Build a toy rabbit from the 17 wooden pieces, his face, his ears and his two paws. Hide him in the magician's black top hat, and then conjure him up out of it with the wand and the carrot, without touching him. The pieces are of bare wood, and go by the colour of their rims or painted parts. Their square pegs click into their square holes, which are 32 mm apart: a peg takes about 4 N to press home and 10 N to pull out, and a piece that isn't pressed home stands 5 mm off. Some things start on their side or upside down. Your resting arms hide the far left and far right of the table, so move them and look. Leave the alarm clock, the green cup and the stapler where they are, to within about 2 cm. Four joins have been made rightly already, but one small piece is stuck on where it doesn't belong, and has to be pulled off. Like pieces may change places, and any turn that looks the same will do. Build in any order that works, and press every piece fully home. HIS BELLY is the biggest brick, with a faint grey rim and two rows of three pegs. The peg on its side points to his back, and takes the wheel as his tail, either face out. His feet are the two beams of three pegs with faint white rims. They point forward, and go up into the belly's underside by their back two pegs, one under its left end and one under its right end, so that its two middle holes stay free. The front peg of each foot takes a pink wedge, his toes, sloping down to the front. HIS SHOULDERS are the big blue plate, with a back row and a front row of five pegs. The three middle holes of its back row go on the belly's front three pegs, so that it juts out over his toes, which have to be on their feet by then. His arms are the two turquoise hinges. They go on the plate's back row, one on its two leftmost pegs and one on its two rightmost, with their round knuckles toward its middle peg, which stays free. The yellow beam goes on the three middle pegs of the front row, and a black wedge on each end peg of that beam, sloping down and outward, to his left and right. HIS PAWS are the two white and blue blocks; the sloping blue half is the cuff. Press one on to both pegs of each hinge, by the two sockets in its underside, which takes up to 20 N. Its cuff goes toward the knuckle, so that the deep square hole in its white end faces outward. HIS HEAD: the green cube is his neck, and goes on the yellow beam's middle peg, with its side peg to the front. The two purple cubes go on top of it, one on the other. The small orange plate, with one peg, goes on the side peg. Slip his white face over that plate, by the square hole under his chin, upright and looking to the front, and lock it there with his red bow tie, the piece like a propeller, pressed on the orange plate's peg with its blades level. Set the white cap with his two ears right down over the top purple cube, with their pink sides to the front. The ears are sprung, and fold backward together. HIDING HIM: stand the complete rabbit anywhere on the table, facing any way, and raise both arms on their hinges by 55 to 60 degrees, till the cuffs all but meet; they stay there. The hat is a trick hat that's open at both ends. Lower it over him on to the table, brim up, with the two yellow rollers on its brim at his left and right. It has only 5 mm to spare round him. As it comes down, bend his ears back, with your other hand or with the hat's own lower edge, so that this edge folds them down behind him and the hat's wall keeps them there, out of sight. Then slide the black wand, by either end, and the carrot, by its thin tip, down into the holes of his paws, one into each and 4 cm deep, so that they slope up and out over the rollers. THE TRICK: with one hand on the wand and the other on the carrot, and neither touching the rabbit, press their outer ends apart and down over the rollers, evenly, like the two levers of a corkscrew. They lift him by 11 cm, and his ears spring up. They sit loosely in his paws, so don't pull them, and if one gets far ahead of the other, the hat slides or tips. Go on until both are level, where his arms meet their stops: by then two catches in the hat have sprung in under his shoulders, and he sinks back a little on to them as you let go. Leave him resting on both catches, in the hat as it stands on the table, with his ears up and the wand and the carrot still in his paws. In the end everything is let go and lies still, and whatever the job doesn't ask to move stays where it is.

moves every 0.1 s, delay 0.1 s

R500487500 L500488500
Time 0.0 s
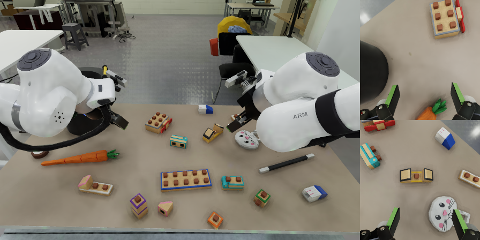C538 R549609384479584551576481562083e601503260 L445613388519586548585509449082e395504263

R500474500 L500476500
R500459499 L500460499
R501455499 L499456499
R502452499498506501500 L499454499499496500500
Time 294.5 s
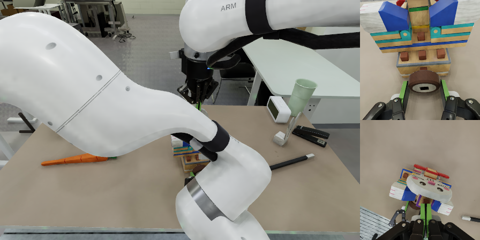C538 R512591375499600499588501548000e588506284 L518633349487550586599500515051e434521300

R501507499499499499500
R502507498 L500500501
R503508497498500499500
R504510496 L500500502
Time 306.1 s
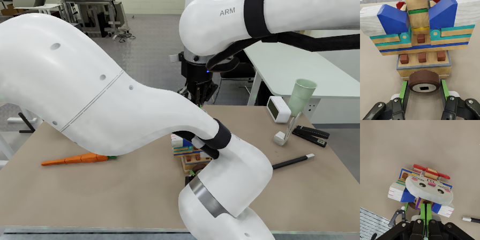C538 R512592375500600498588501548000e589506285 L517633350485550585599502516051e435522300

R504513495 L500499504
R504513495 L500499504
R504513495 L500499504
R504513495 L500498503
R504513495 L501498500
R504513495
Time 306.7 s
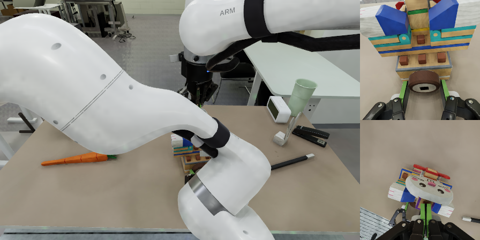C538 R512592375500600498588501548000e589506285 L517633351485550585599503516051e435522300

R504513495
R504513495
R504513495
R504513495
R504513495
R504513495
R504513495
R504513495 L499499503
R504513495 L498499506
R504513495 L497499508501499500490
R504513494 L496498511
R504513494 L495498513
R505513494 L495498514
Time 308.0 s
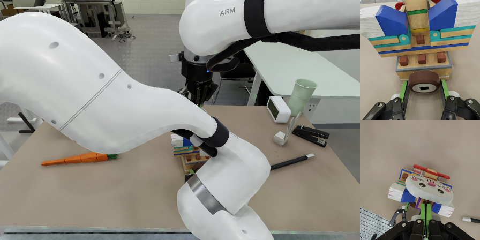C538 R512592375500600498588501548000e589506286 L518633351486550585599502515051e434522300

R504513493 L493498515502497501490
R504513493 L491498515502497501490
R504514492497499499500 L492498514502497501490
R504514492497499499500 L494498510
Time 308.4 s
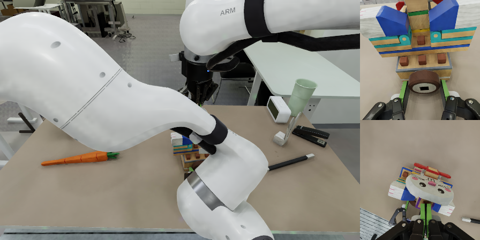C538 R513592375500600499587501549000e589506286 L517633353485550585599503516051e434522301

R503509494498500499500 L497498506501499500490
R501506495499500499500 L498499503
R501505496 L499499502
R501503496500500500500 L500500500501500500490
R500500497 L501501497
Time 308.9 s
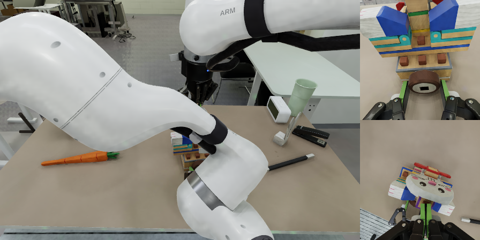C538 R512592376500600499587500549000e589506285 L517633353485549586599502516051e434522300

R500500497 L500501497
R500498498 L499504497
R500495499 L498507497
R500493499 L498507497
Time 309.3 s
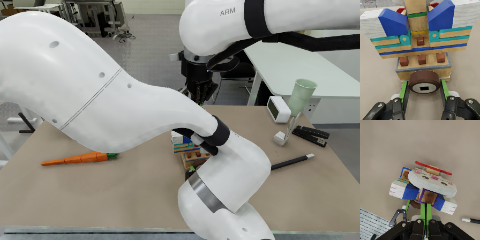C538 R512591375500600499587501549000e589506285 L518631353486548587599502515051e435522300

R500493499 L498507496
R501496499 L498507496
R501498498 L498505498
R501500498 L498504499
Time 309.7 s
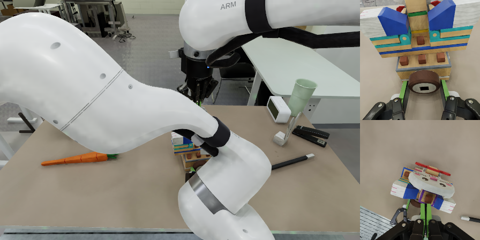C538 R512589375500600499587501549000e589506285 L518632352485548586599502515051e435522300

L498504499
L498504499
L499503500
hold
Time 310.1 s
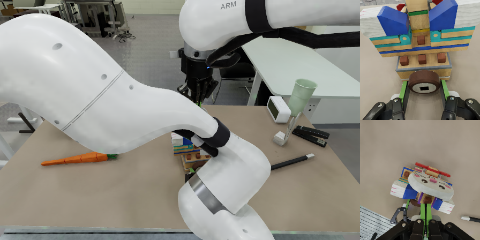C538 R512589375500600499587501549000e589506285 L517633352485549586599502516051e435522300

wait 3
R500502502
R500505505500501500500
R500507505
R500507503
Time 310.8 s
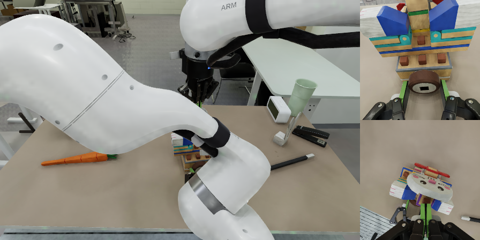C538 R513591376499600498588501548000e589506285 L517633352485549586599502516051e435522300

R500506500
R501506498500500499500
R502509498499500499500 L499499503502501501490
R503512496497500499500 L498499505504501501490
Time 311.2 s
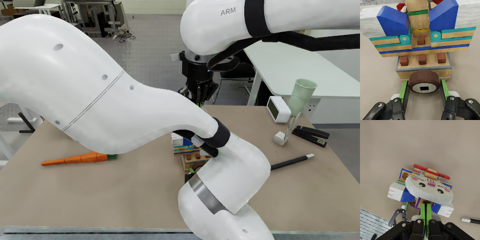C538 R513592376500600498588501548000e589506286 L517633352485549586599503516051e435522300

R503512496 L497498508504501501490
R503512496 L497498509
R503512496 L496497510501499500490
R503512496 L495497511
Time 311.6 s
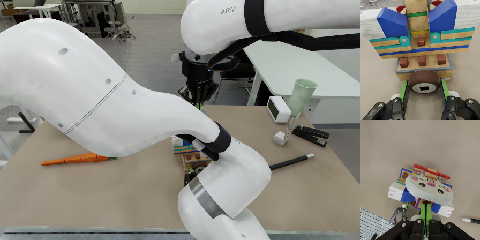C538 R513592376499600498588502548000e589506286 L517633353485546587599503515051e436523300

R503512496 L494497514
R503512496 L493497517502498500490
R503512496 L493497516502499500490
R503512495 L494496513502501501490
R503513495 L495496511503500501490
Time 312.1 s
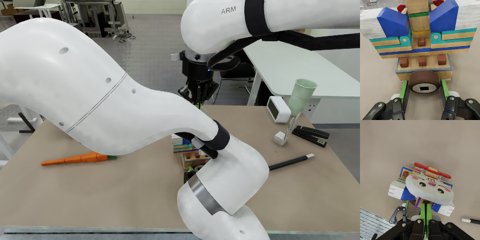C538 R513592376499600498588502548000e589506286 L517633355485546588599503515051e436523301

R503513495 L495496510504498501490
R503513494 L495496509502496500490
R503513494 L495496509500495500490
R503513494 L495496509498498499490
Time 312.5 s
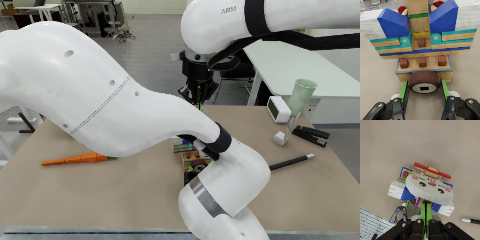C538 R513592376499600498588502548000e589506286 L517633355483545587598503517051e436523301

R503513494 L495496509498500500490
R503513494 L495496509501501500490
R503513494 L495497508503500501490
R503513494 L495496508504499501490
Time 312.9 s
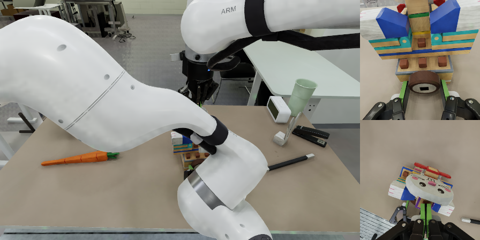C538 R513592376499600498588502548000e589506286 L516633355484547587599503516051e435523301

R503513494 L495497508
R502509496499500498500 L497497503501500500490
R501505497500500499500 L499498500
R501505497 L499498500
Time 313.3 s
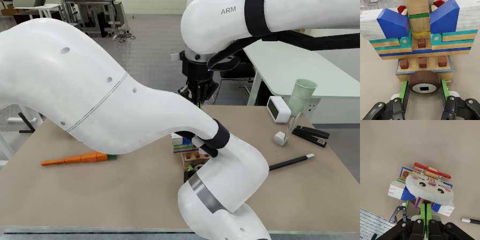C538 R513592376500600498588501548000e589506286 L516633355484546587599503516051e436523301

R500502498 L501498497501501500490
R499500499500500500500 L502499494500502500490
L501499495
R498497501 L501499497
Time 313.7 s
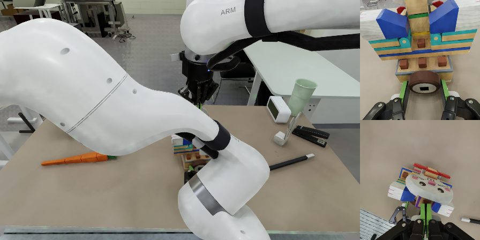C538 R513592376500600499588501548000e589506286 L517633355485546588599503515051e436523301

R499495501
R499493500 L500499498
R500493499 L500499497
R500496500 L500499497
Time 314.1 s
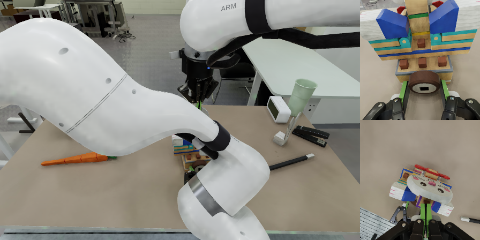C538 R513590376500600499588501548000e589506286 L517633354485546588599503515051e436523300

hold
hold
hold
hold
hold
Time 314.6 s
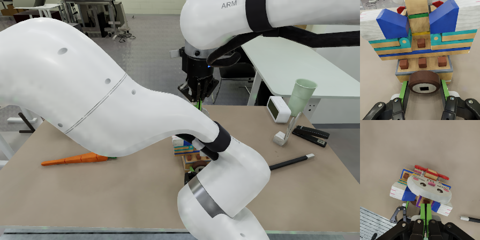C538 R513589376500600499588501548000e589506285 L517633353486546588599503515051e436522300

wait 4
R500486500 L500500501
R500471500 L501500501
R511466495503500502540 L501500501500500500514
R520473489504499504540 L501500501500500500510
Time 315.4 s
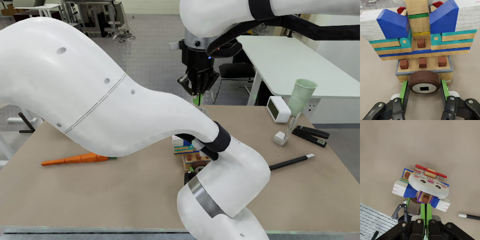C538 R513580376499600500587501548003e588505280 L517633353486546588599503515051e436522300

R524483487505499504540 L501500501500500500510
R524488488505498504540
R529493490505498504536 L501503499
R534494488505499505527 L500502499
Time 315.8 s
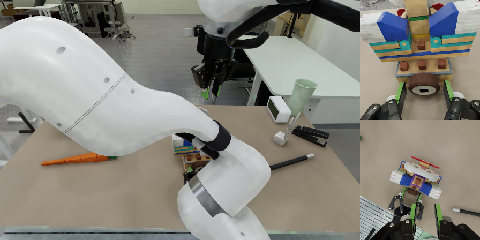C538 R525574371494600507586502551038e586504263 L517633354486546588599503515061e436522300

R519496491504499504518
R520501495504499503509 L502496493
R527506498504499504500 L503492485499500501500
R537505496505499505500 L502489480
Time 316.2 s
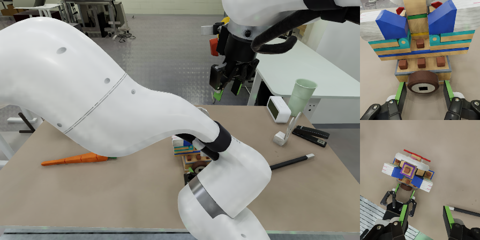C538 R536574369489599512586503552057e586505249 L518632351486547587599503514061e436522299

R522502495504499504500 L500492487
R519505497504499503500 L498495493497499505460
R526508501505498504500 L496495493495498510460
R537510500506498505500 L498490491494498511460
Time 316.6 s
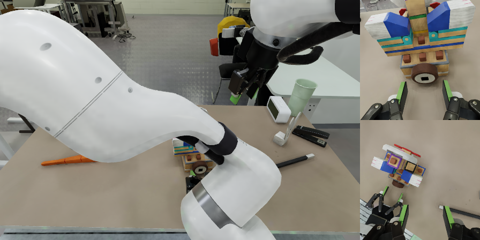C538 R547576368485597518584503554057e587507241 L518629347482548586598511515049e436521297

R521506498504499503500 L499493492496499507460
R518506499504499503500 L497494494496499507460
R525508501505499504500 L494492494495499509470
R537513501506499505500 L495488492493498510479
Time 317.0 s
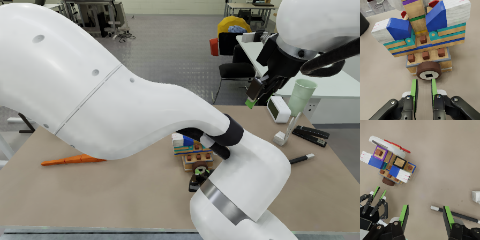C538 R558579368480595524583504555057e589509235 L517626344475551582596524514012e436520296

R521508499504499503500 L497491494496499507488
R517507500504499503500 L497493495496499507500
R524509502505498504500 L495493493495499510500
R535515502506498505500 L495489492493498511500
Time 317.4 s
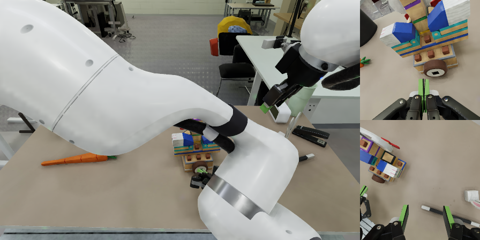C538 R569583369476593529582504557057e591510231 L515622341467553578592537513000e436520295

R520509500504499503500 L498492494496498506500
R516508501504499503500 L497494494495499505500
R522512503505499504500e513500499 L495493493492499508500
R533519504506499505500 L495489492491498509500
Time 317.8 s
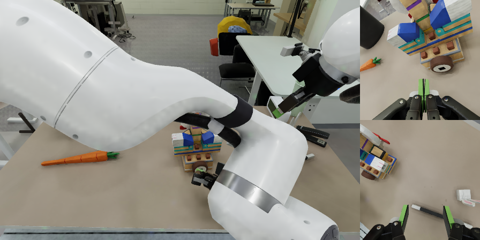C538 R579588369472590534581504558057e594510230 L513619339460555573587548511000e437520295

R519512503504499503500 L498492496494499506500
R515510504504499503500 L497495494494499505500
R520515506505499503500 L495493492492499507500
R530523507506499505500 L495488492491498509500
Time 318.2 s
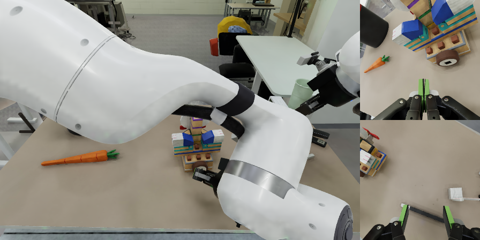C538 R587593370468587538580503560057e598510231 L512616337455558568583556507000e437521295

R517515504504499503500 L497492495494499505500
R512514506504499503500 L497495494494499505500
R515519508505499503500 L495492492492499507500
R524529510506499504500 L495488492491498509500
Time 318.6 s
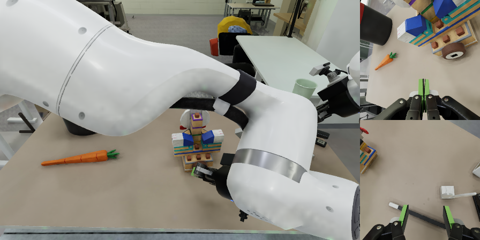C538 R596602373464582544579503561057e603508236 L510612334448560561576565501000e437521296

R514518507504499503500 L498493495494499506500
R509515508504499503500 L498495494493499504500
R512520510506499503500 L496492492490499504500
R520532512506499504500 L495487492488499505500
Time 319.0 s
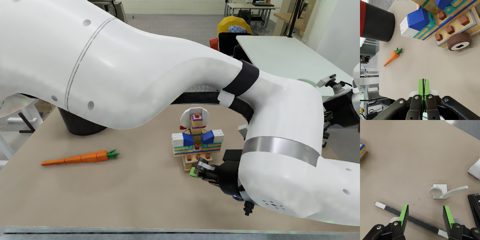C538 R603611376460578548578502563057e608505245 L509609332442562553570571494000e438522297

R512520509504500503500 L496491495493499504500
R505516512504500503500 L496493494493499504500
R503523514505499503500 L496492491489499505500
R507533515505499502500 L496488492488499504500
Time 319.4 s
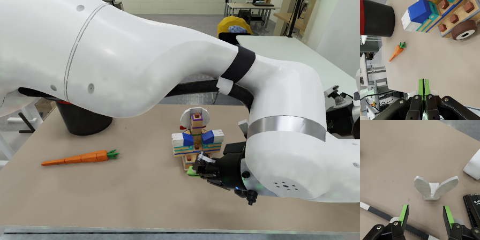C538 R606621380455573552577501564057e612504257 L507605329437564544565574485000e438522297

R505518511503500501500 L494486491486499505500
R500500504 L492485488483499506500
R500496498 L492483488481498504500
R501500498 L493483489480499501500
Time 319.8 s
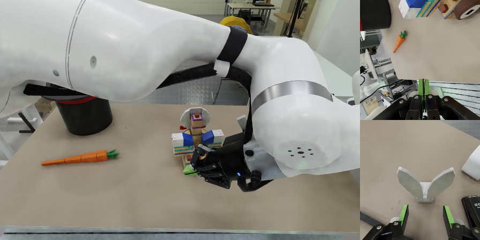C538 R607625383455571554577500564057e612503267 L504599325432568528560573468000e437523299

R501502498 L491484488480499500500
R501500499 L490483488481499500500
R500500499 L490483489482500499500e490493499
L490483490482500497500e488492497
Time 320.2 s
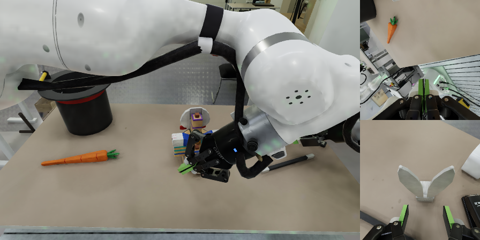C538 R608625383455571554577500564057e612503266 L500592321432573507561561449000e433521300

L489483489482500495500
L489485490482500493500
L489488492484500493500
L490490493487501494500
